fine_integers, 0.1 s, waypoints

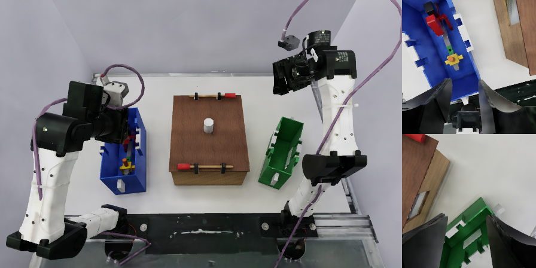R 385 -263 331, 58 27 -77, 42 -91 0, 47. L 211 249 330, 61 -17 -78, -26 -96 0, 35. Camera -162 15 944, 51 -1 -86, -1 -100 0
38542,-26278,33053,-27538,-6098,-9988,4733,21074,24917,33020,28546,-3804,10099,3545

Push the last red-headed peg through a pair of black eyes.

39058,-28533,32550,-28822,-3284,-10277,4842,21072,24905,33038,28547,-3872,10121,3556
